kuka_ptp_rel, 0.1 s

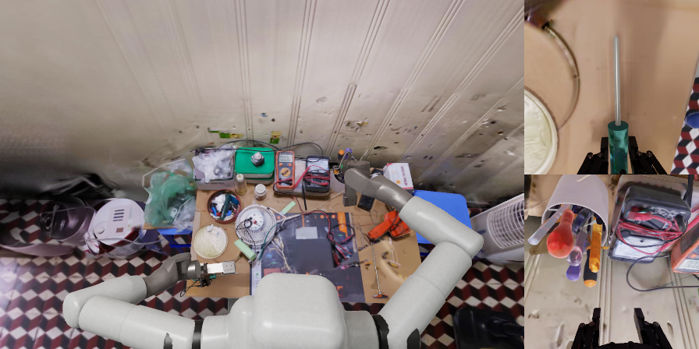R joints 92 49 -107 -87 -60 -31 40, 597 -254 276, 61 0 -79, -5 100 -4, 40. L joints -54 71 112 -112 -18 34 -22, 209 276 19, 1 -14 -99, -100 -10 1, 23. Camera 34 53 1361, 43 -1 -90, -3 -100 -1

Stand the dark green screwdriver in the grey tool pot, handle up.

R: PTP_REL {A1 0.07, A2 1.70, A3 1.05, A4 -2.21, A5 3.93, A6 0.07, A7 0.06}
R: GRIP(41.3)
L: PTP_REL {A1 -2.51, A2 0.08, A3 0.16, A4 -2.58, A5 4.27, A6 2.15, A7 -4.52}
L: GRIP(0.0)
